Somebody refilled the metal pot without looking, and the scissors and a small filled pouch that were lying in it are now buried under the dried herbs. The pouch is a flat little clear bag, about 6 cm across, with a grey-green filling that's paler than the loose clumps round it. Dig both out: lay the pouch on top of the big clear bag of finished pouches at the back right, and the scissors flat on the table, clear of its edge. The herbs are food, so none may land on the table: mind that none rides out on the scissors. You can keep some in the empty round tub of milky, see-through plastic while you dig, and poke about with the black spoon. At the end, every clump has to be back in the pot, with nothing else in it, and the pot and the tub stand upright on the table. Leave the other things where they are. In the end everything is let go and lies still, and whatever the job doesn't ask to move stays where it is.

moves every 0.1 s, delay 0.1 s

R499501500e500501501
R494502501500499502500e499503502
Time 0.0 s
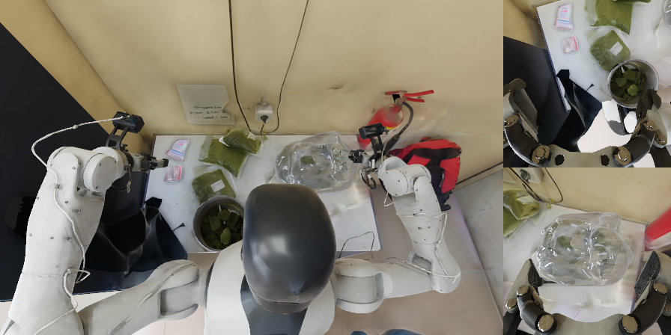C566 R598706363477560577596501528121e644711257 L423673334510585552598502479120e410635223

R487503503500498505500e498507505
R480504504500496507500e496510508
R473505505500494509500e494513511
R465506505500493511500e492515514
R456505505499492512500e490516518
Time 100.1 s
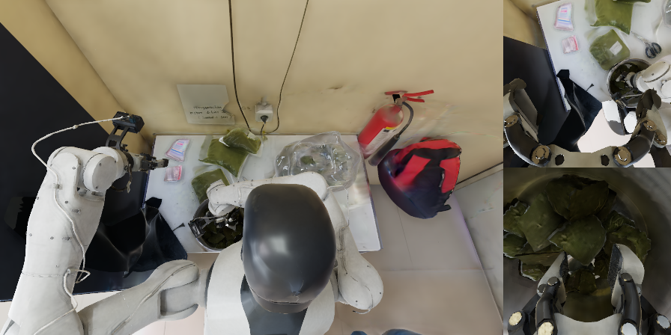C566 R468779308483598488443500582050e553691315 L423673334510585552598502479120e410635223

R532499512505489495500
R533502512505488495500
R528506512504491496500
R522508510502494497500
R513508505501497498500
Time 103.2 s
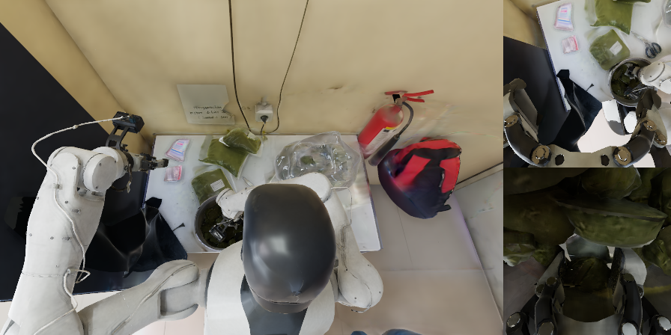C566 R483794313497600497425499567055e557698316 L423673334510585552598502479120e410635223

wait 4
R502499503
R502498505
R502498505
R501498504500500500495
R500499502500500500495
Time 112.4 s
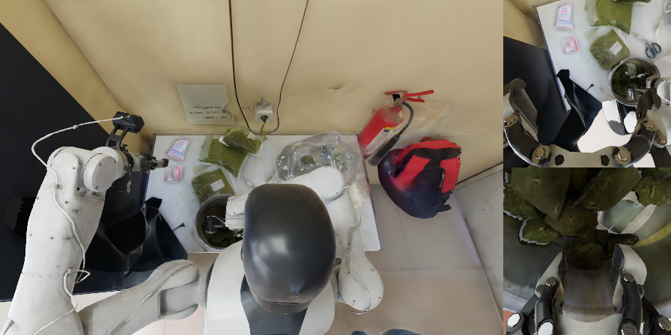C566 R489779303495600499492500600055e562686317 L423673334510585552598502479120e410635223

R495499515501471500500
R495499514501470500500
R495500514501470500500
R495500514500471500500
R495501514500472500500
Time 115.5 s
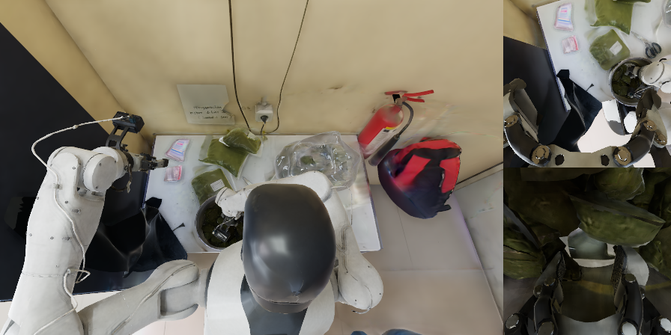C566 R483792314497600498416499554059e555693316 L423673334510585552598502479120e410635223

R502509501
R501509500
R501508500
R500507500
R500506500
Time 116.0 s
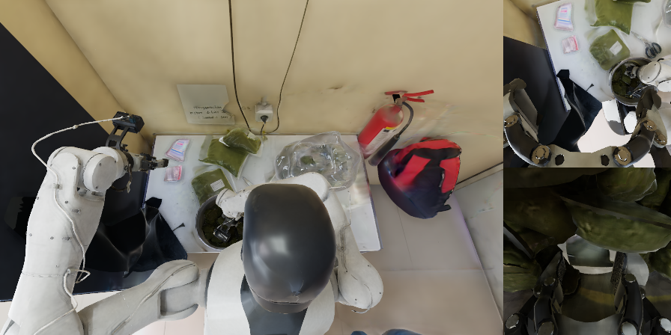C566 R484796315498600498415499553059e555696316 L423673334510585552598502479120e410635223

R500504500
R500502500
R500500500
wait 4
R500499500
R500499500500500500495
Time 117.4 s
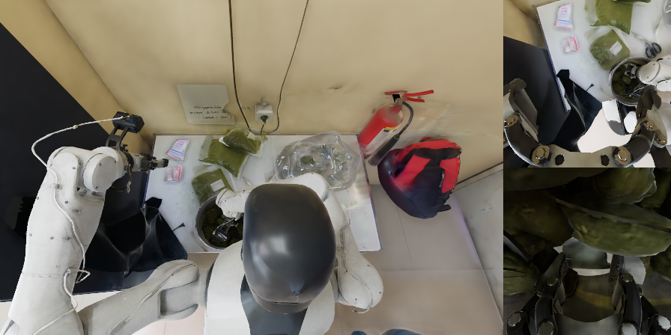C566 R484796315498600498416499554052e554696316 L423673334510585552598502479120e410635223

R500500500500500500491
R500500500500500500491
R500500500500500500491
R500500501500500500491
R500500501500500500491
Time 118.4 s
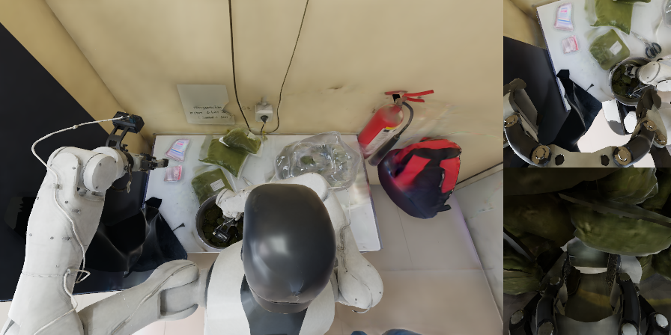C566 R484796314498600497415500553045e554696316 L423673334510585552598502479120e410635223

R500499501
R500497501
R500496501
R500493502
R500491502500500501506
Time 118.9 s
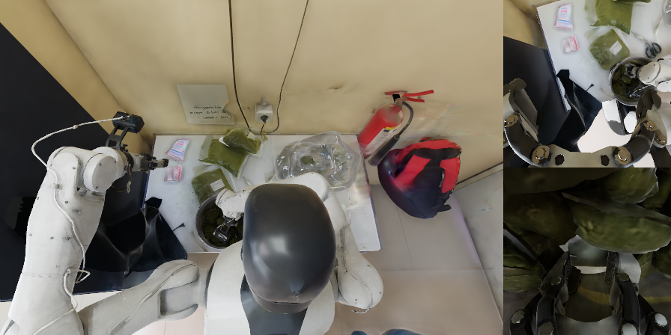C566 R484795315498600498415500553042e554695316 L423673334510585552598502479120e410635223

R501489503
R501490502499500500506
R500492502500500500506
R500494502
R500496501500500501506
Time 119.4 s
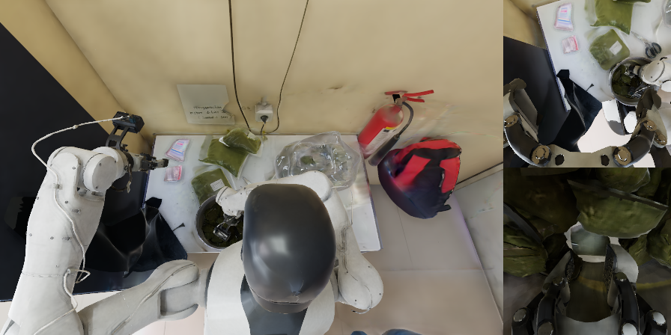C566 R484791316498600498415499553036e555692316 L423673334510585552598502479120e410635223

R500498500
R499499500500500500506e498495499
R499499499500500500506e497495499
hold
R499499500500501500506
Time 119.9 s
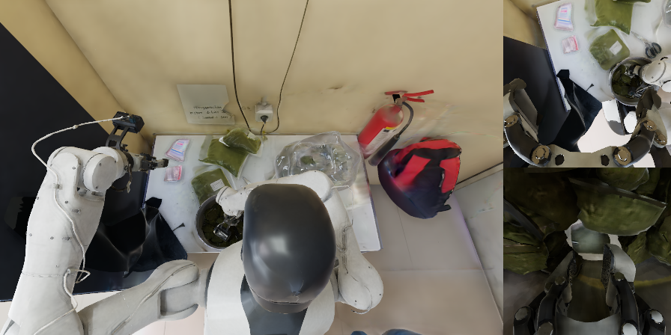C566 R485791316498600498415499553031e555691316 L423673334510585552598502479120e410635223

hold
R500500500500500500506
R500500501500500500506
hold
R500500500500500500506
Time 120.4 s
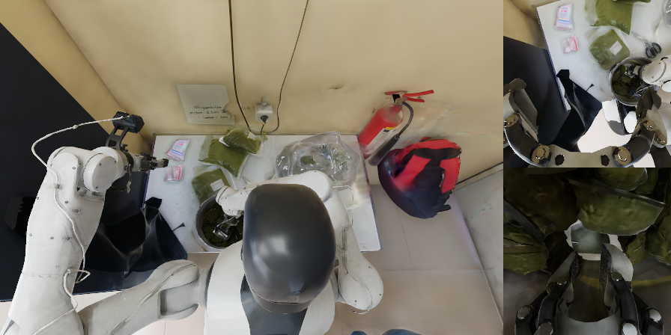C566 R484791316498600498416499554025e555691316 L423673334510585552598502479120e410635223

hold
R500500500500500500506
R500500500500500500506
hold
R500500500500500500506
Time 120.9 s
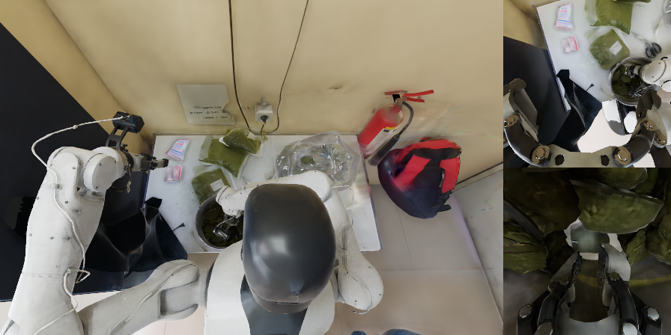C566 R484791316498600498416499554019e555691316 L423673334510585552598502479120e410635223

hold
R500500500500500500506
R500500500500500500506
hold
R500500500500500500506
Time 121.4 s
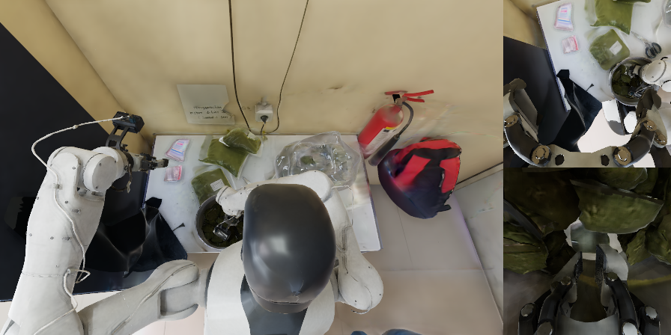C566 R484791316498600498416499554014e555691316 L423673334510585552598502479120e410635223

hold
R500500500500500500506
R500500500500500500506
hold
R500500500500500500506
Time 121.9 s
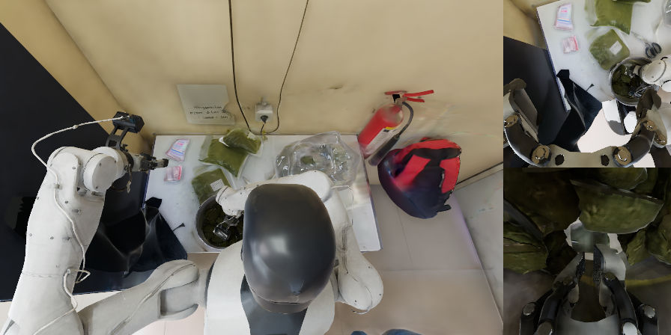C566 R484791316498600498416499554008e555691316 L423673334510585552598502479120e410635223

hold
R500500500500500500506
R500500500500500500506
hold
R500500500500500500506
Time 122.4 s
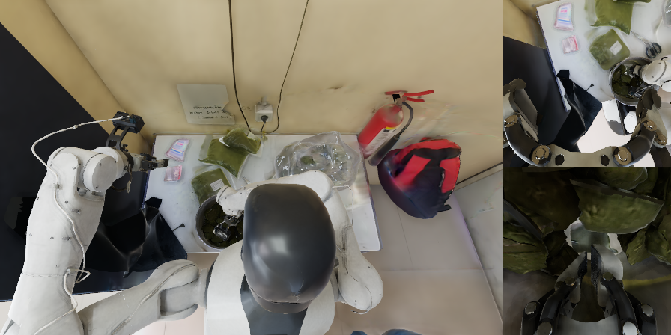C566 R484791316498600498416499554003e555691316 L423673334510585552598502479120e410635223

hold
R500500500500500500506
hold
hold
R498501500499497500535
R496502500498494499535
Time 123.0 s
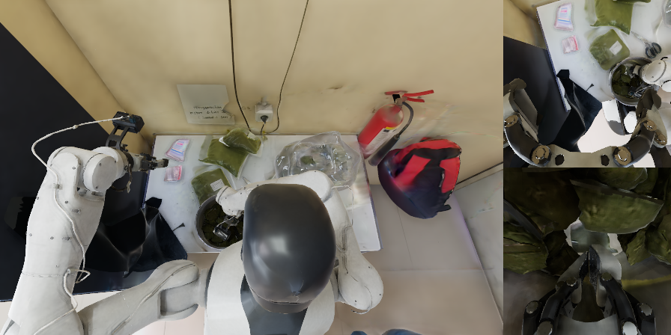C566 R484791316498600498415500552009e555691316 L423673334510585552598502479120e410635223

R496504500498493500540
R495505499498494500538
R497504499499496500526
R498502500500499500513e496496499
Re497495499
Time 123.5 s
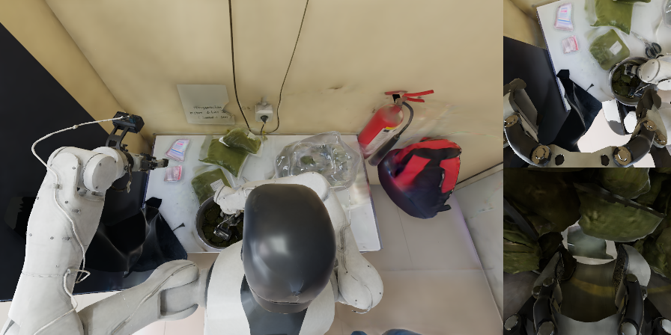C566 R483793315499600495410501544064e553693315 L423673334510585552598502479120e410635223

R499502500
R498505499
R498505498
R500506499
R500507500
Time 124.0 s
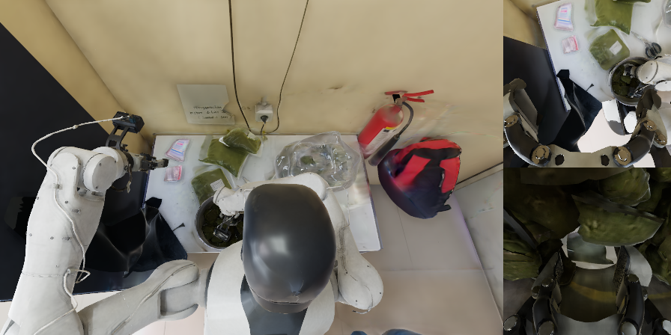C566 R482794315499600495410501544065e552693315 L423673334510585552598502479120e410635223

R500508500e496499498
R499508500e495498498
R501507502
R500507501
R500506501
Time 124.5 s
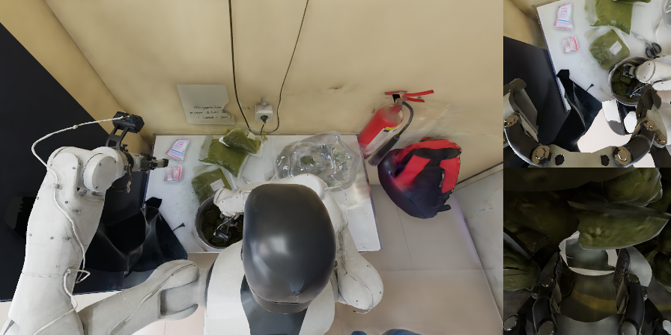C566 R482797315499600495410501545065e550693314 L423673334510585552598502479120e410635223

R500504500
R500500500
hold
R500499500
hold
hold
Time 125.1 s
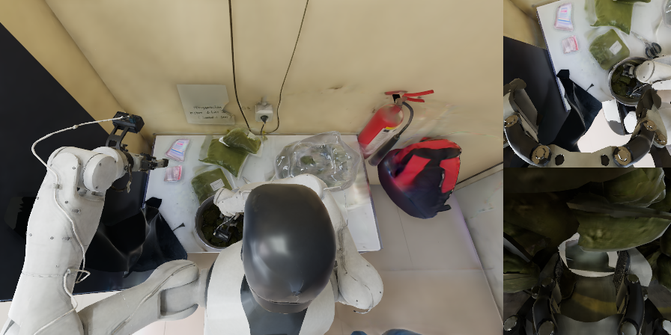C566 R482797315499600495411501545065e550694314 L423673334510585552598502479120e410635223

hold
R500500500500500500495
R500499500500500500495
R500499500500500500490
R500499500500500500490
R500500500500500500490
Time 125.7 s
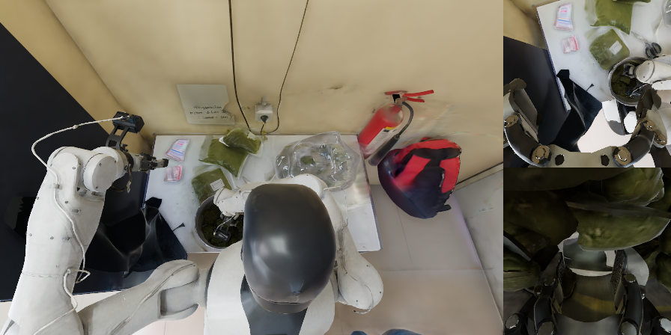C566 R482797315499600495411501545055e550694314 L423673334510585552598502479120e410635223

R500500500500500500490
R501500500500500500490
R501500500500500500490
R500500500500500500490
R500500500500500500490
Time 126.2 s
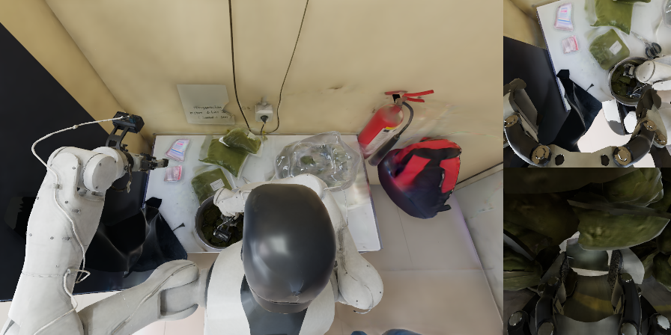C566 R482797315499600495410501544049e550694314 L423673334510585552598502479120e410635223

R501501500500500500495
R501501501500500500495
R501501501500500500495
R501501501500500500505
R501501501499497500508
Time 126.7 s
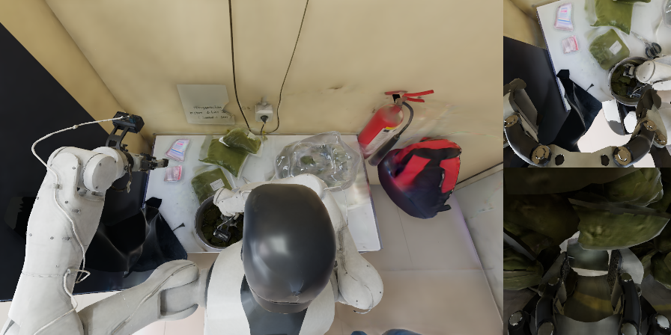C566 R482797315499600495410501544049e550694314 L423673334510585552598502479120e410635223

R501500502499494499500
R500500502497491499500
R499501501497488499500
R498501501496486499500e478478490
R500500502496484498500
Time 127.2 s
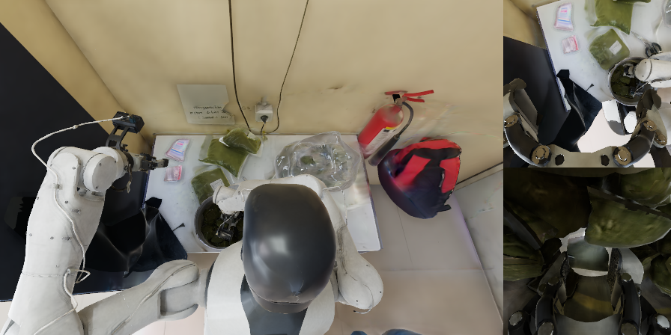C566 R481796315500599489404503527049e547693313 L423673334510585552598502479120e410635223

R503500505498483496500
R502500505498484496500
R501500504498484497500
R501500503497484497500
R500500502498486497500
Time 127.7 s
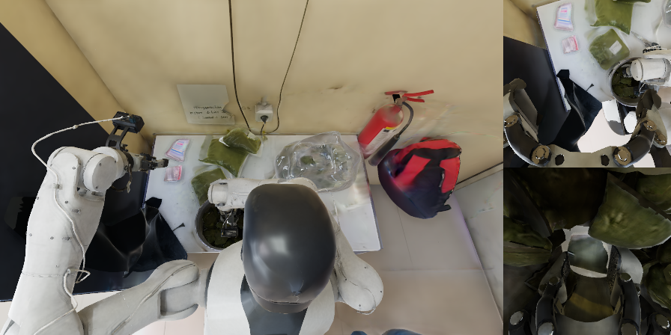C566 R482796316510598485401509496047e538688308 L423673334510585552598502479120e410635223

R498501500498488498508
R498501498498491498500
R498501497498495498500
R498501497498498499500
R498501497
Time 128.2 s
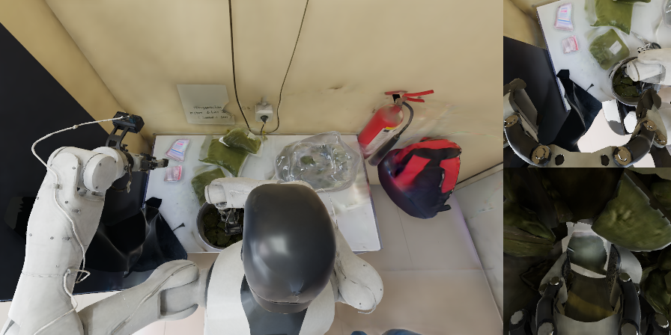C566 R482796317514598484402511482045e537691308 L423673334510585552598502479120e410635223

R499501497
R499501497
R499501497
R499501497
R499501497
R499501498
R499501497499500500514
R499501497499500500505
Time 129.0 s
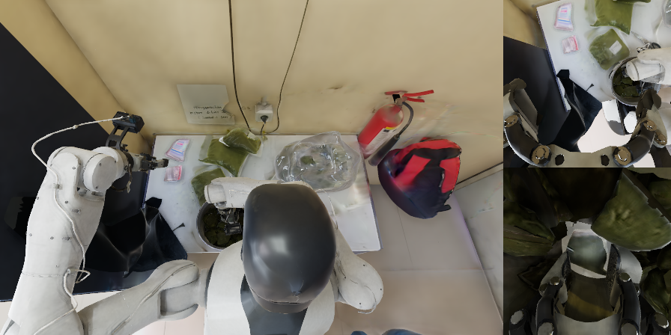C566 R481796317514598484402511482049e537692308 L423673334510585552598502479120e410635223

R500501497
R500501497
R500501498
R500501498
R500501498
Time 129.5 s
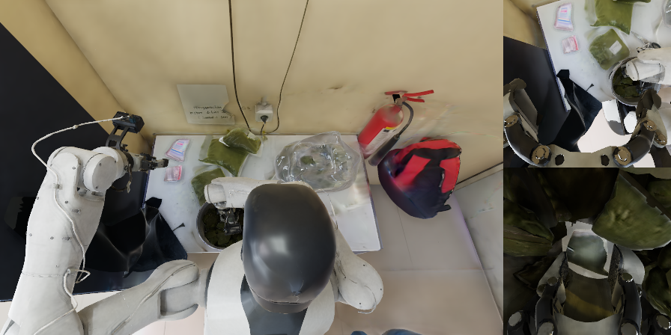C566 R481796316514598484402511482051e537692308 L423673334510585552598502479120e410635223

R500499498500500500500
R500498498501501501500
R500494498501504502500
R501490501502506502500
R502490504504511502495
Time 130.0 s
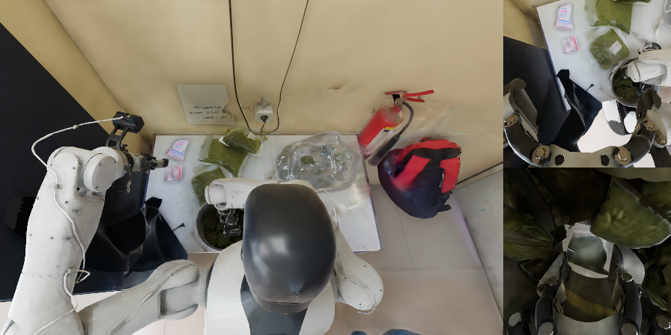C566 R481794315510598483401508488051e539688308 L423673334510585552598502479120e410635223

R503491504505516502495
R504492504506522502495
R504493504506526503495
R503495501505527503495
R504496501504527502495
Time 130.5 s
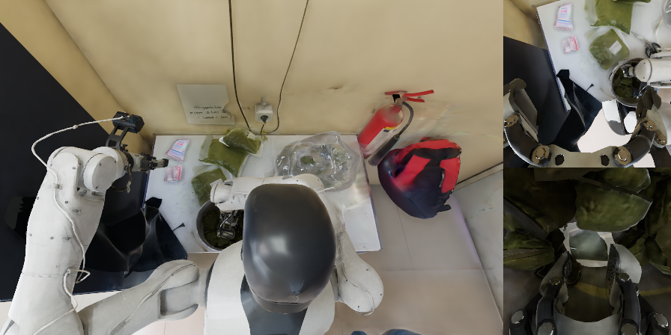C566 R481791315499599490404502529042e543680310 L423673334510585552598502479120e410635223

R504496502503527502495
R505497504503528503495
R504498503502528503495e521503511
R504498501501527503495e526510514
R500499496498528506495
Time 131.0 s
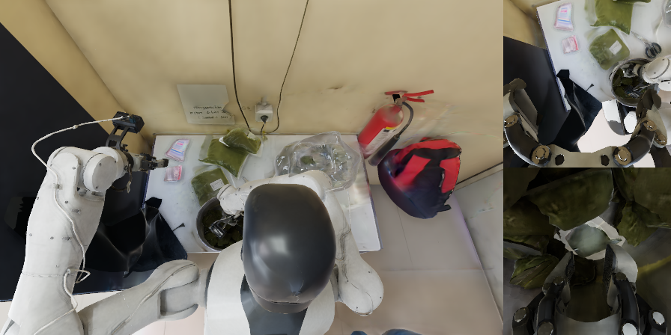C566 R482790316490600497431495573034e549677311 L423673334510585552598502479120e410635223

R501499496498527507495
R502500499498527507495
R502501499498527508495e525512509
R502502498499524507495e523514509
R502502496498522506500
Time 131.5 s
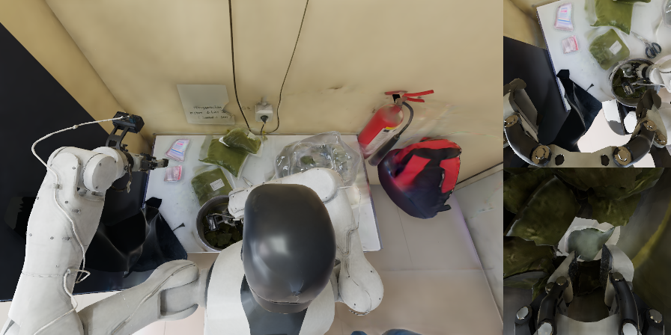C566 R482791315477597504475490596026e558681315 L423673334510585552598502479120e410635223

R500501497499515504500
R500501499500510503500
R499500500500505502500
hold
hold
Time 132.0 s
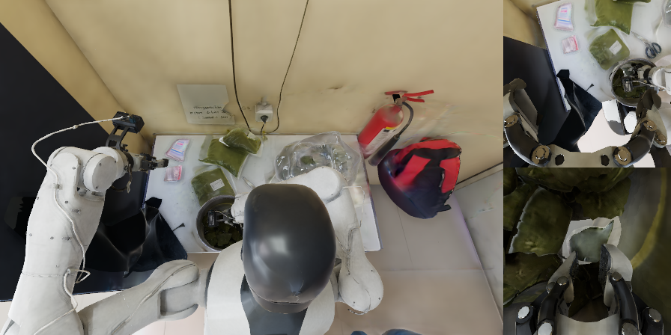C566 R482791314474596507492490599025e562684317 L423673334510585552598502479120e410635223

hold
R498500500500497501500
R497501499500494502500
R497502501500493501516
R498503503500493501516
R498502504501496501523
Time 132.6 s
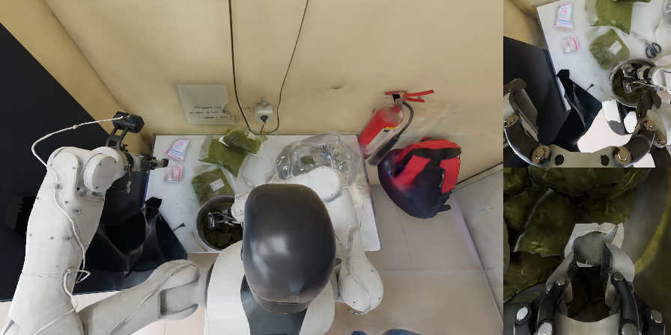C566 R481792314471596504482491598038e562684317 L423673334510585552598502479120e410635223

R499502502501499500514
R499501501501500500517
R500501501500500500511
R500501501500500500507
hold
